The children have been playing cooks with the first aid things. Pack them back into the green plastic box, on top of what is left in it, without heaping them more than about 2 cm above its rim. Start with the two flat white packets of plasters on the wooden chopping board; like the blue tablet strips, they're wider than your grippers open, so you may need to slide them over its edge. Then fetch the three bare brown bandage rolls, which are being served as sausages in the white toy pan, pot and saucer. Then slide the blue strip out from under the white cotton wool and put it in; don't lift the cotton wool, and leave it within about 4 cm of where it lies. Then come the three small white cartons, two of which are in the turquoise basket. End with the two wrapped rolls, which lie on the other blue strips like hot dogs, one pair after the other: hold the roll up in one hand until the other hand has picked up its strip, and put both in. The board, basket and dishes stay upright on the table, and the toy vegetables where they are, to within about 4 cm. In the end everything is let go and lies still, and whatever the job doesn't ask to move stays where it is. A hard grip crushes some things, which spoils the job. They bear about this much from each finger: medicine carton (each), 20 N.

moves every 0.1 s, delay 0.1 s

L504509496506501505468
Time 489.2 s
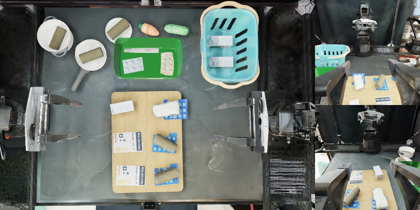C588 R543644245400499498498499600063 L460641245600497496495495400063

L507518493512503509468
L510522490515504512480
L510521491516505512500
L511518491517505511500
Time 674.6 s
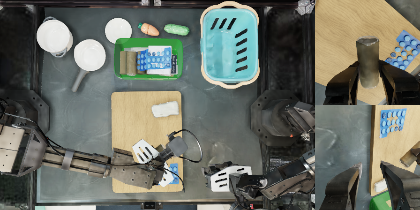C588 R545690206457590496410456493029 L507695216511599503563496422026

R461512489 L485487533499485497490
R462511489 L484488532499485497490
R461511490 L484488532499485498490
R461510490 L484489532499485498490
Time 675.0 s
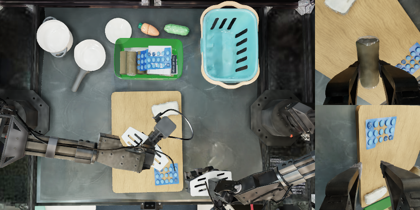C588 R532695201457590496410457492029 L502692227513599504576493435026

R461510490 L485489532499485498490
R462510490 L483489534499484498490
R462510489 L482489536499483498490
R469506492 L484491531499486498490
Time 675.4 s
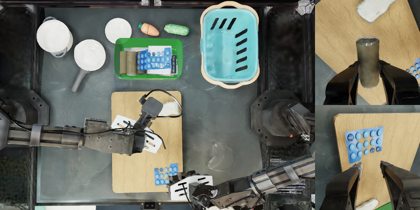C588 R519700196457590497410457492029 L497688239514599506587491451026

R481501497 L484491532499485498490
R491497500 L482491534499484498490
R496495501 L484492530500486499490
R498494501 L484492531500485499490
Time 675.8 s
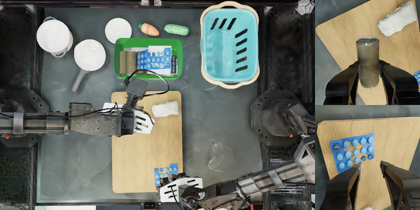C588 R514702195457590497410457493029 L492685251515599507594488468026

R498494502 L484493530499486499490
R498495502 L484493529499486499490
R498495502 L488497520499490500490
R499495501 L490498515500492500490
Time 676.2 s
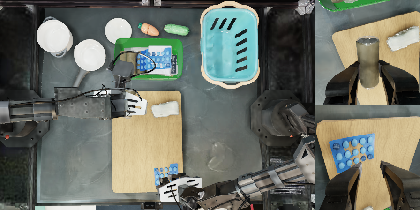C588 R514702196457590497410457493029 L487682260515598509598486483026

R499495500 L491498513500493500490
R500495499 L491498513500493500490
R500496500 L491498513500494500490
L492499511500495500490
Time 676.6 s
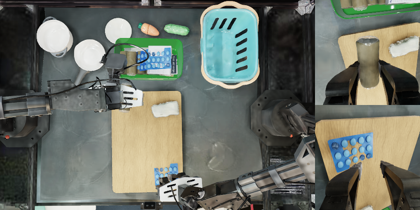C588 R514701196456590496410456494029 L485681264516598510598485490026

L493500509500495500490
L493500509499495501490
L494500509499496500490
L494500509500496501490
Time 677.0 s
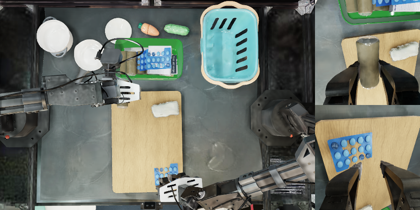C588 R514701196456590496410456494029 L484680267516598510599485494026

L495501505
L497501503
L497501501
L498501501
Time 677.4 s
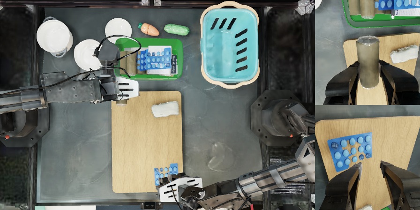C588 R514700196456590496410456494029 L483680268515598510599485496026

L498501501
L498501501
L498501501
hold
L498501500
hold
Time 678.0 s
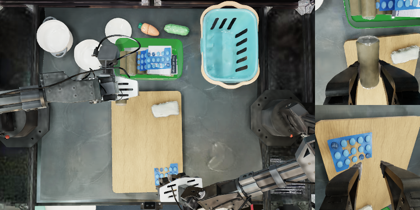C588 R514700196456590496410456494029 L483680269515598510599486496026

hold
hold
hold
R486507499500500499471
R473513498500500499471
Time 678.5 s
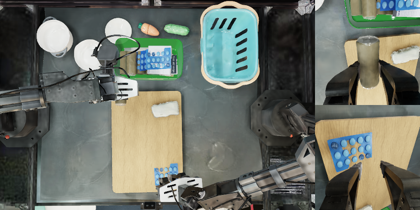C588 R513700195456590496411456493017 L482680269515598510599486497026

R471525500500501499484
R475533500
R486529499
R494523499
